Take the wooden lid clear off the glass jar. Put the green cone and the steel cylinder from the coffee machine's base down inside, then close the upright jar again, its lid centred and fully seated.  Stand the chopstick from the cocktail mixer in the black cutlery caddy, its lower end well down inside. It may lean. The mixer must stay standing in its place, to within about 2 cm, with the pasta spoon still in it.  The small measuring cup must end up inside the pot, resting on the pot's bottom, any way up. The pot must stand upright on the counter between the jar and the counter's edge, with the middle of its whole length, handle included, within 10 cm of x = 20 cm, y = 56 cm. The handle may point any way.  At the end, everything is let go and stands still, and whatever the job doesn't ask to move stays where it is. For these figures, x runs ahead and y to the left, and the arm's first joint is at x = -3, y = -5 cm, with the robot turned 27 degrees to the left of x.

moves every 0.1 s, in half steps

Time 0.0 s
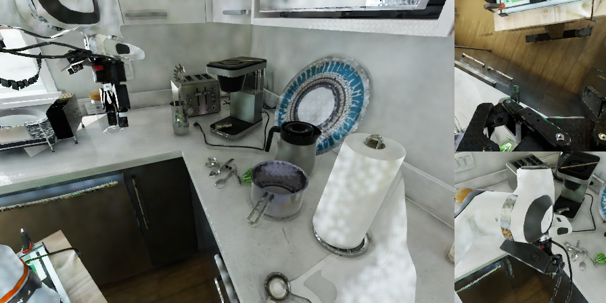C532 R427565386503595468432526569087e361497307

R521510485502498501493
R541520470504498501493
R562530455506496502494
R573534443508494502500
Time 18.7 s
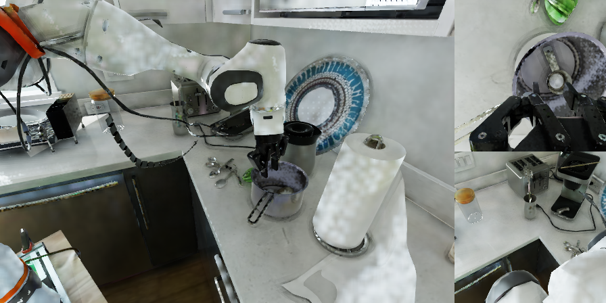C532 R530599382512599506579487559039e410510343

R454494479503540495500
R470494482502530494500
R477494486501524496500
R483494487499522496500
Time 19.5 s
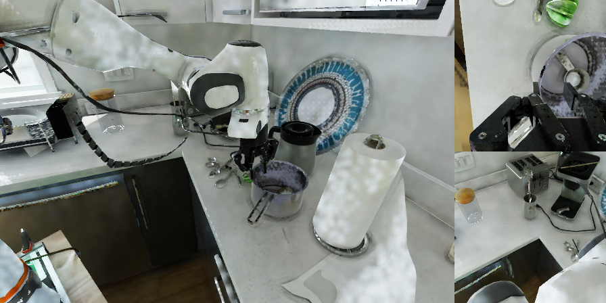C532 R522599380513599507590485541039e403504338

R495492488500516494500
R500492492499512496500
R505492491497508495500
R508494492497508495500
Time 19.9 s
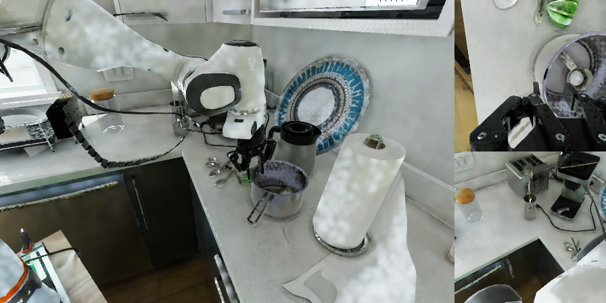C532 R520599380513599508592485536039e402503336

R510494492495506495500
R510494494495506495500
R509494496497506495500
R507496498
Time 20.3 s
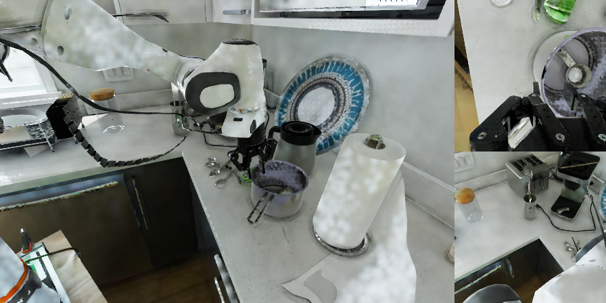C532 R521598379515599506592484535039e401503336

R505498497
hold
hold
hold
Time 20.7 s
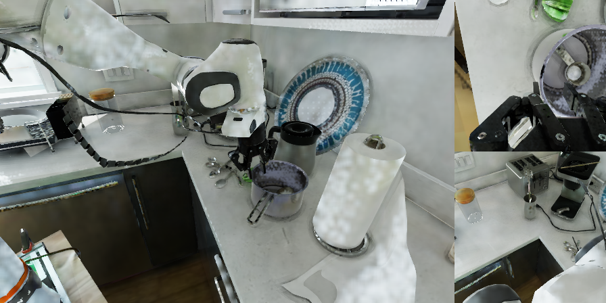C532 R521598378516599506593483533039e401503336

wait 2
R499526502
R501552502
R501572502
R503584505
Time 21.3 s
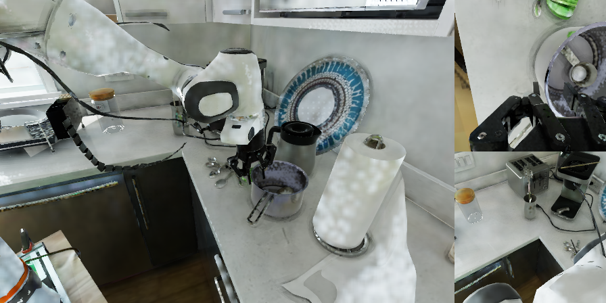C532 R521604378517598505593483533039e402504337

R506578508
R508566510
R508542508
R509524506
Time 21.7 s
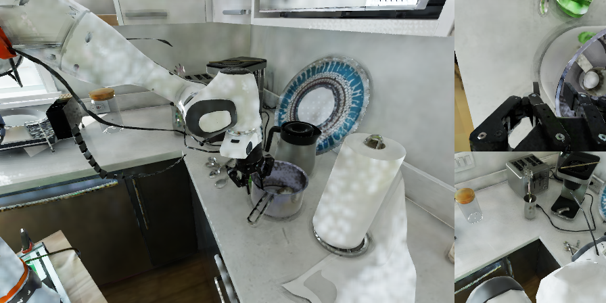C532 R520612378517598504593483533039e404505340

R509512506504496501461
R509506506504496501461
R509506506504496501463
R507506504504496501473
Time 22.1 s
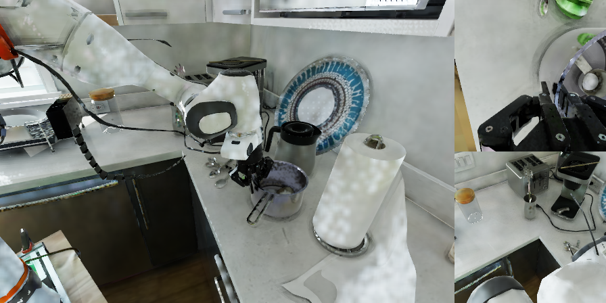C532 R521613378517598505593482533014e404506340

R506506502501498502482
R504506501499500502490
R503506503499500502490
R501506502499500502490
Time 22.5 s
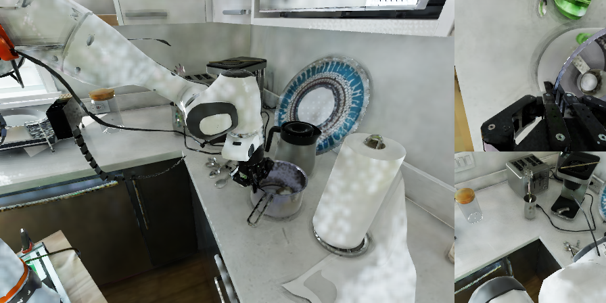C532 R521613378517598507592482534010e404506340

R501506502
R501506502
R501506502
R501506502
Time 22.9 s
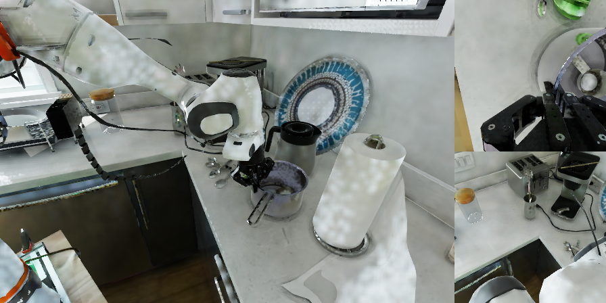C532 R522613379516598507592482534010e405506340

R497478497
R492452492
R474436474496500499490
R458422456
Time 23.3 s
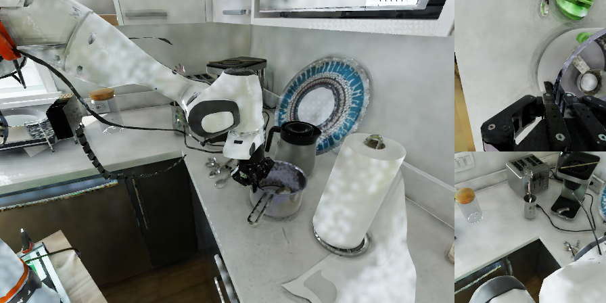C532 R521612378515599505592484535010e404505339

R441414441497502495490
R427412431500504494490
R410414432502504492490
R401418438504502493490
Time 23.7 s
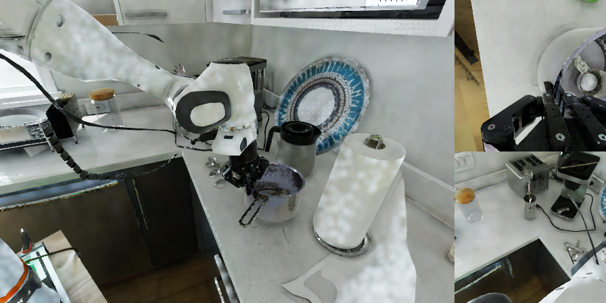C532 R514606368516599499592485535010e398501331

R389426458506500493490
R383434473506498493490
R381442497506494493490
R379448517506492493490
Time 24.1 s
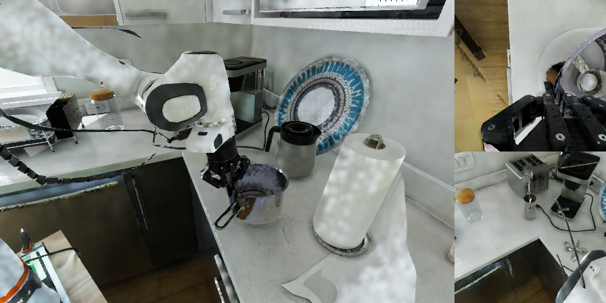C532 R501602364516599498592486537010e389497318

R383452533508492494490
R390456541508492494490
R397460545508490494490
R403462546506490493490
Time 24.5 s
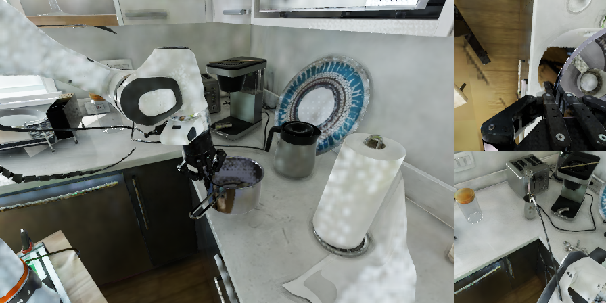C532 R486600370515599500590487542010e381496310

R408466550506490493490
R411466553506490493490
R413468555506490493490
R415468556506490493490
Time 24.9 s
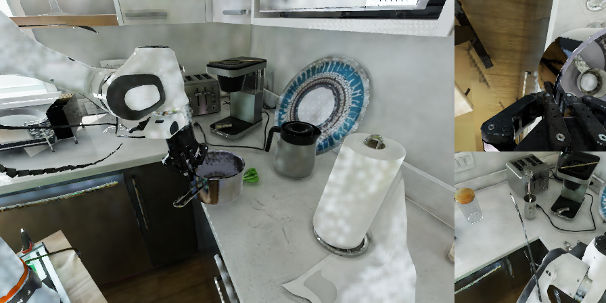C532 R474601379514599501587488547010e378496307

R417468554506492493490
R417468554506492493490
R417468554505492495490
R417468554507492496490
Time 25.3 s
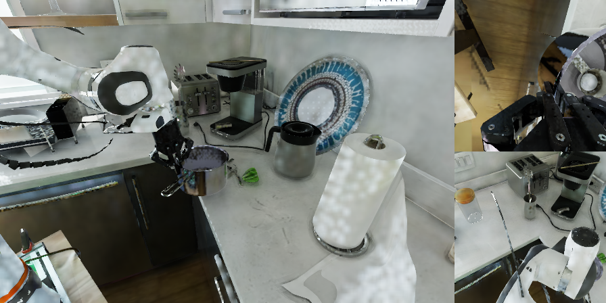C532 R462602388514599501585488552010e376496306

R417466556507492496490
R416466558509492496490
R417466556509492496490
R417468556509492498490
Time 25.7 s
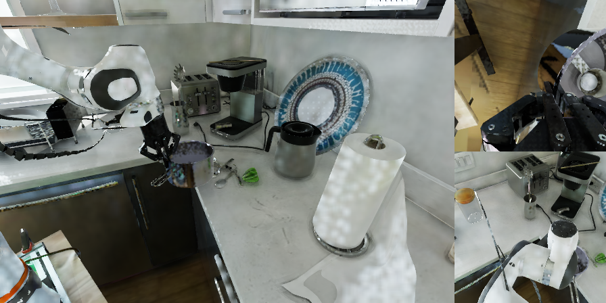C532 R451602398513599502581488557010e375496307

R417468556509492498490
R417468556507492498490
R418468557507492498490
R418470559507492498490
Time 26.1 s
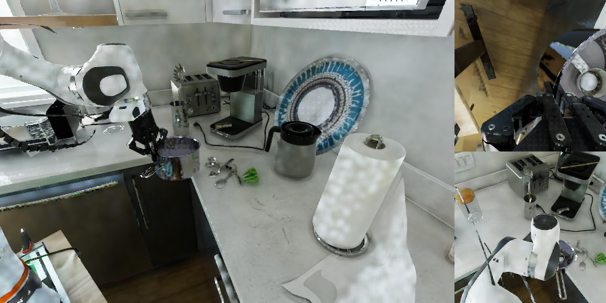C532 R439602406512599503578489562010e374496308

R422472558507492498490
R426472561507494498490
R427472563507494498490
R430470566507494498490
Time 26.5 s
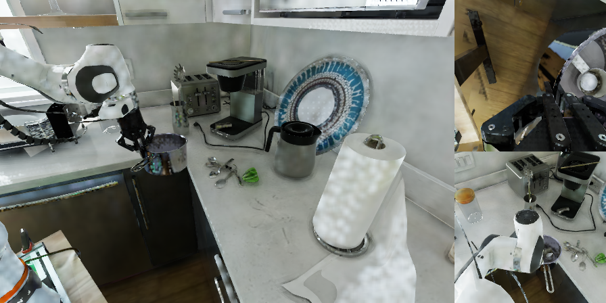C532 R426603414510599503574490566010e374496310

R431470571507492498490
R431468573507492498490
R431468573507494498490
R430468574509494498490
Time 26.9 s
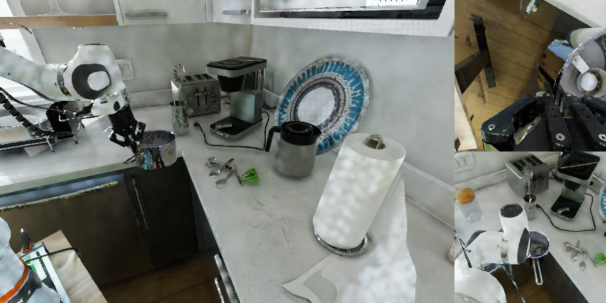C532 R415604423509600504571491570010e374495315

R430468574509494498490
R433468573509494498490
R432468575509492496490
R432468575509492496490
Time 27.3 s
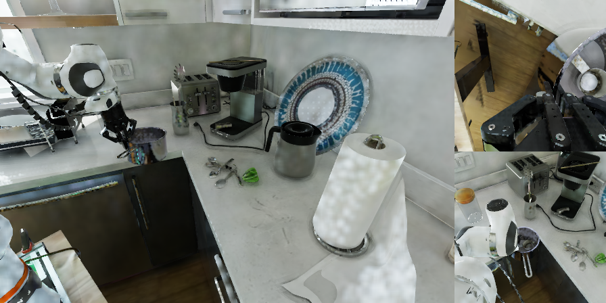C532 R404605432508600504566492574010e374496321

R432468577509492496490
R431468579509494496490
R433468581511494497490
R433468581511494497490
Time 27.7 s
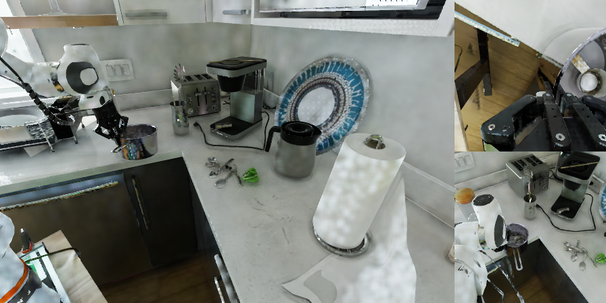C532 R392606441508600505562492578010e374496328

R433470581511494497490
R432470583511492497490
R434470584513492497490
R434468584514492495490
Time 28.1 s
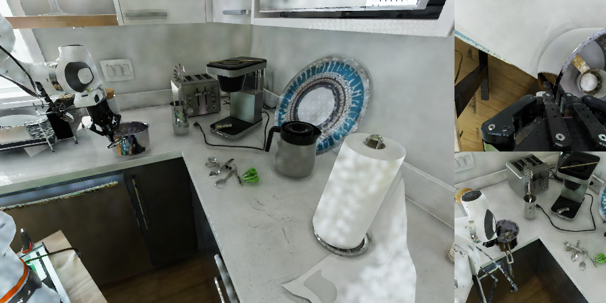C532 R383607449506600506558492581010e374498334

R435468586514492493490
R440468583514494493490
R459466568515496492490
R469466562513496491490
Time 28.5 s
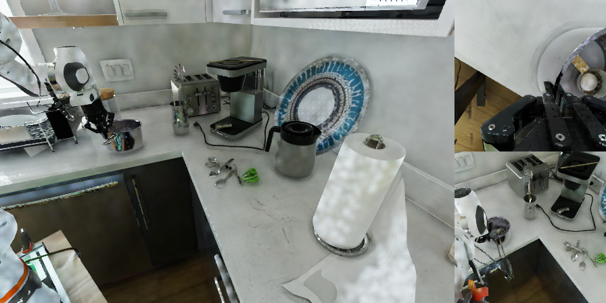C532 R371609459505600508554491584010e374500343

R477464554513496491490
R478460552513498491490
R479460548513498491490
R485458540513500489490
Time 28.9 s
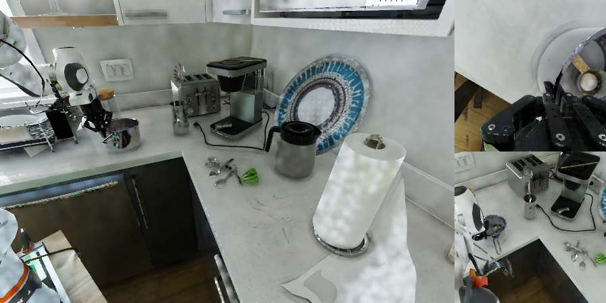C532 R367610464505600509552490585010e374502347

R489458534513500489490
R492458531513500491490
R494456531513500491490
R494456531513500491490
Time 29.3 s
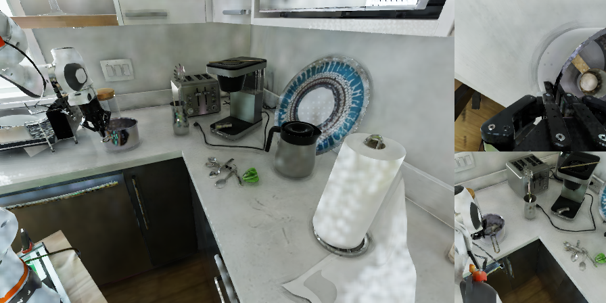C532 R364610466505599509551490586010e374503349

R492456531513500491490
R492456529513500491490
R495456526513500491490
R501456521513502491490
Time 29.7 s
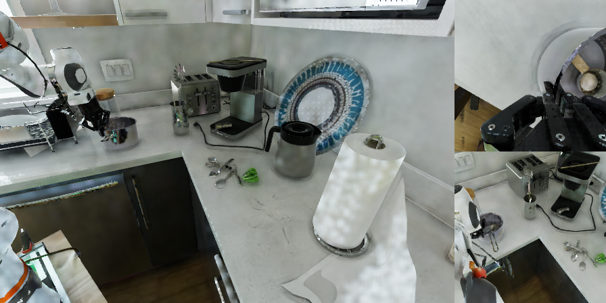C532 R363611468505599510550489586010e374503351

R506456518513502491490
R506454516513502491490
R506454516513502491490
R506454516513502491490
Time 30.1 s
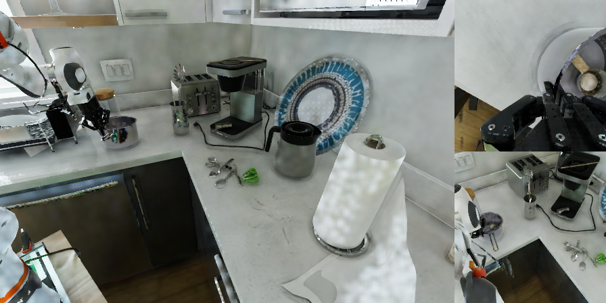C532 R363610469506599511550487586010e374503350

R505458512510502492490
R503468503507502496490
R505480497
R506492493
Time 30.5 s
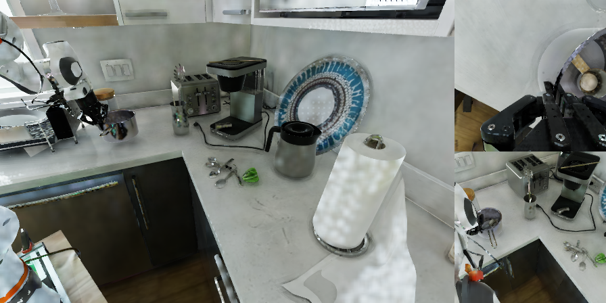C532 R363604471508598515550483585010e373503349

R506502491
R505508491
R502508492
R499504496
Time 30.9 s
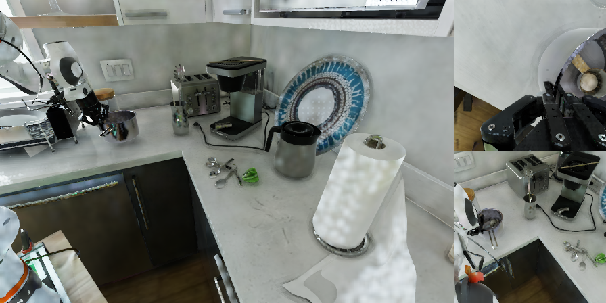C532 R364605470509599515550483585010e373502348

hold
hold
hold
hold
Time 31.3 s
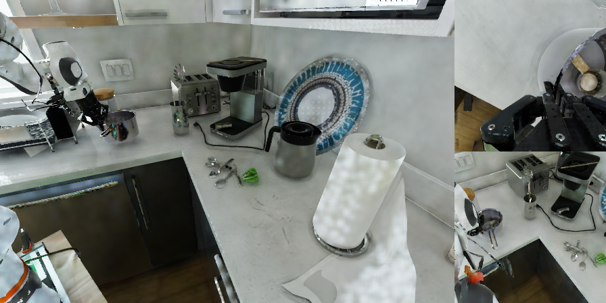C532 R363605470509599515550483585010e373502348

hold
hold
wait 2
R500520500
R499538502
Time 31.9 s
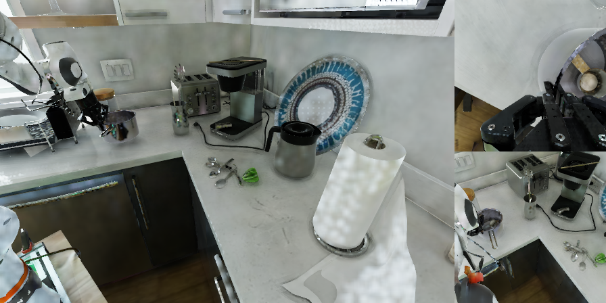C532 R363605470509598515550483585010e373502348

R499548502
R501552502
R502546507
R502538509
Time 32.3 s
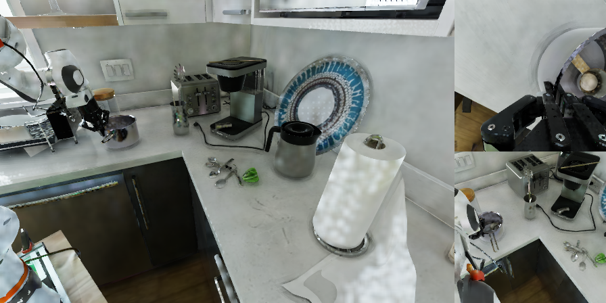C532 R363611469508599515550483585010e373503349

R503526511
R501516511
R502512509500500500527
R502512509500500500527
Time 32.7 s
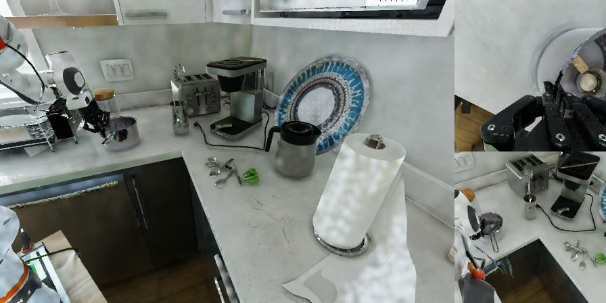C532 R363612470508598516549482585015e373503350

R502512509498502499526
R502518501496502499517
R503522497494502500508
R501522496494502500500
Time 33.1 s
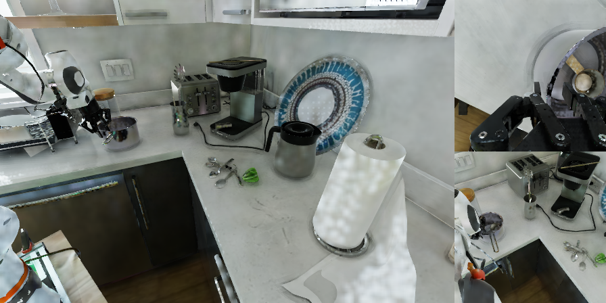C532 R363612471509598517549481585037e373503350

R501520498
R501514498
R500504500
hold
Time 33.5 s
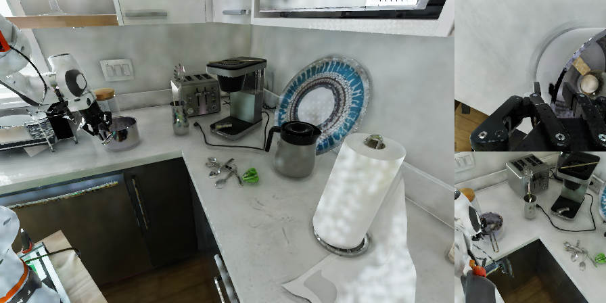C532 R363615470509598515550483585037e373504352

R499494502
R498496499
R498460499
R499424498
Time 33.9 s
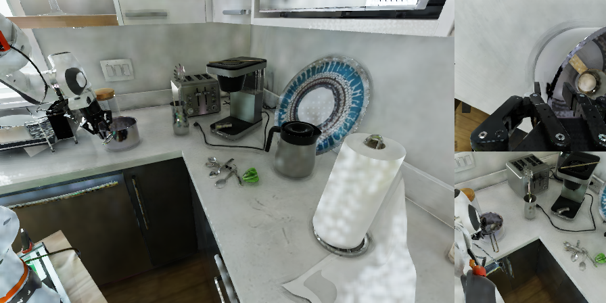C532 R364612471509599514550483585037e373504351

R487408503506494500504
R474404503514486502500
R457426507522476502500
R447448511530468504500
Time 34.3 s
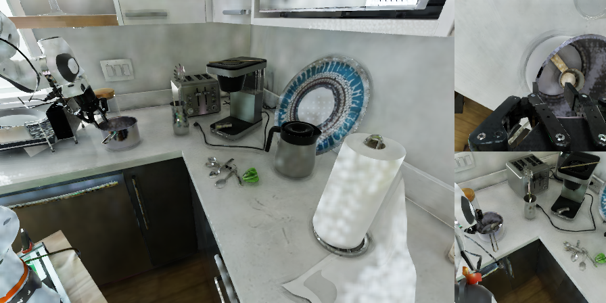C532 R361599474509597522545476586041e373502347

R440470515536464504500
R439484512538462504500
R442488509541460503500
R442484509541460503500
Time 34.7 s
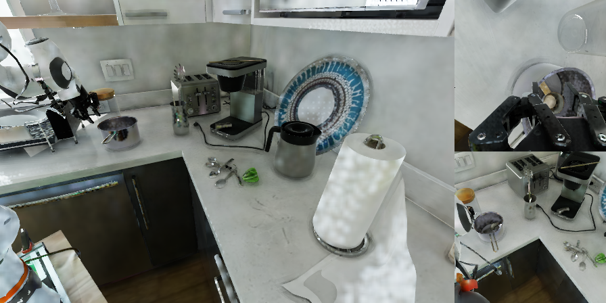C532 R352596480502591541531461587041e372501344

R444480508541460501500
R446478508541462501500
R448476509542462499500
R452476510542464499500
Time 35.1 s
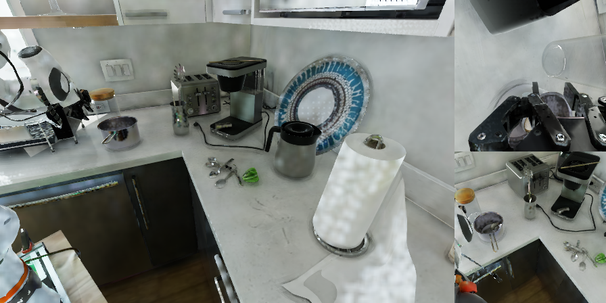C532 R343593484492581558515443581041e371500343

R457476513540466498500
R462476517540470498500
R471476523540474496500
R480476528538476496500
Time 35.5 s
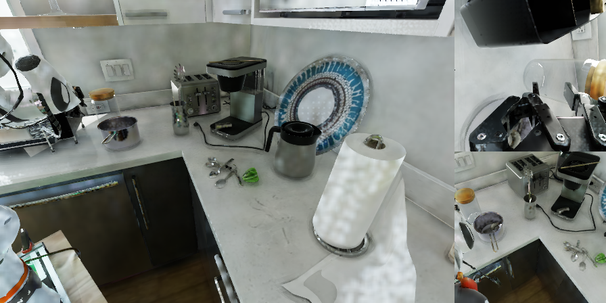C532 R337589488483569571504429570041e371501345

R494476531539482494500
R503472536538486491500
R523466539536496489500
R536458543536502489500
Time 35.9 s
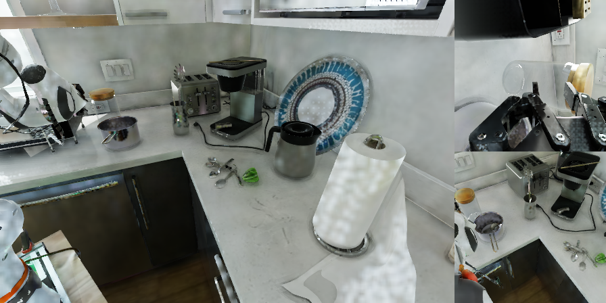C532 R338585494482556581498418557041e369503350

R535460538530506489500
R531466531523506492500
R527474524519506493500
R524478519516504494500
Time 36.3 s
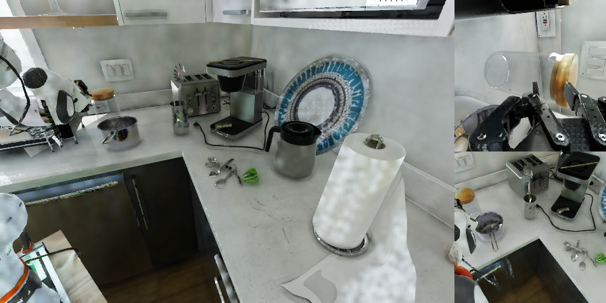C532 R342581499485549586497413549041e367505352

R523482514514504493500
R523482514514504493500
R522482512514504495500
R520484512512504495500
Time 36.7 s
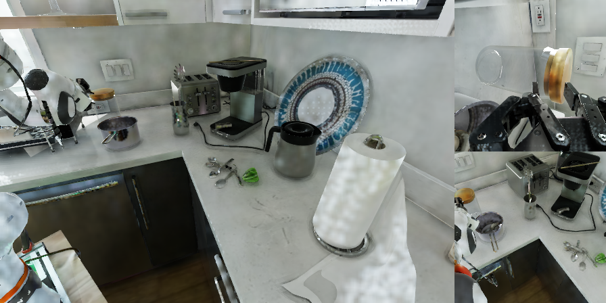C532 R344580501487546588496411546041e366505353

R517488507509504496500
R512490503507502496500
R508490502507502496500
R508490500507502496500
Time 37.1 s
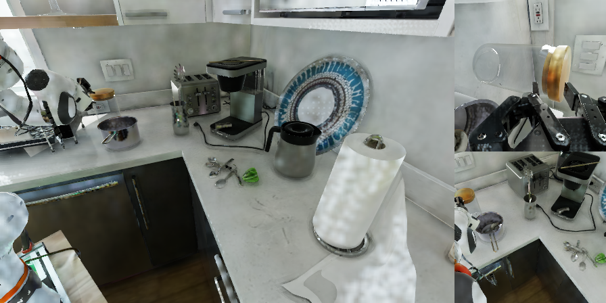C532 R345579502488545589496411545041e365506354

R508490500507502498500
R509492498507502498500
R509496498
R507498498
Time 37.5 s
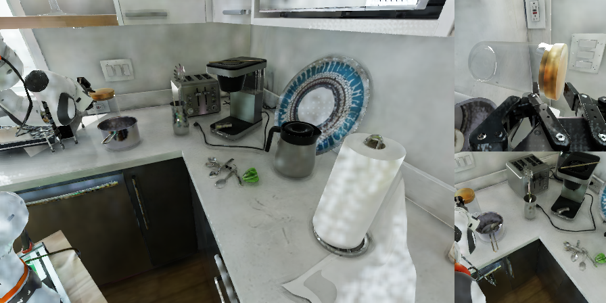C532 R346578502489543590496410542041e365506354

R503500497
R501500496
R499500496
R501500496
R501502496
R501500496
R501500496
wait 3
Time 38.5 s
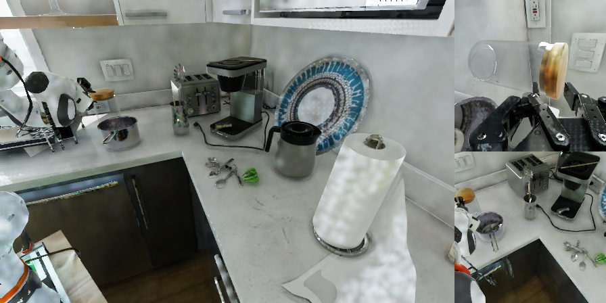C532 R346579502490542590495409542041e365506355

R497502512
R495506526
R495508528
R494510538
R492510544
R494510546
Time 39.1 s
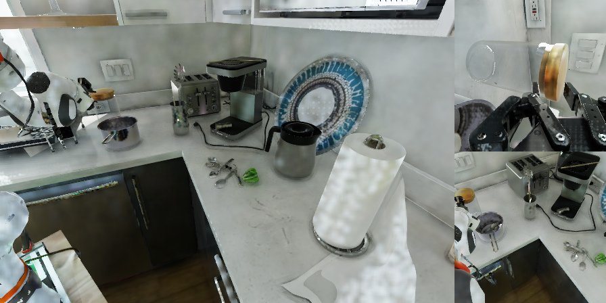C532 R345579504490542590495409542041e364507356

R495508542
R495508540
R496508538
R498508539
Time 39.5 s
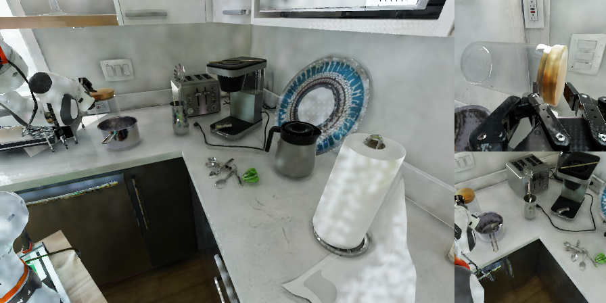C532 R344579507490541590495409541041e364509359

R498508539
R499508535
R500508529
R500508525
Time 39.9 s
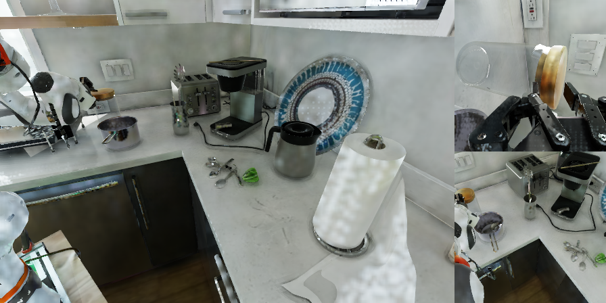C532 R344579509490541591495409541041e363510360

R501508521
R501508519
R501508519
R500506516
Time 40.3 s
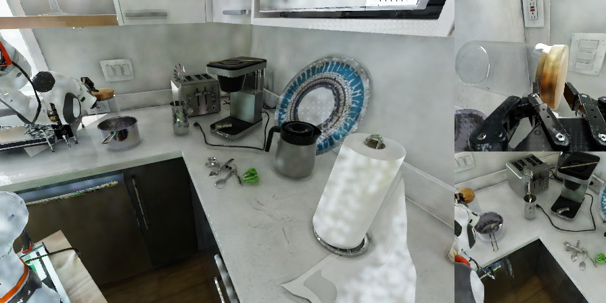C532 R345580511490542590495409542041e363510361

R497504512
R496502507
R496502501
hold
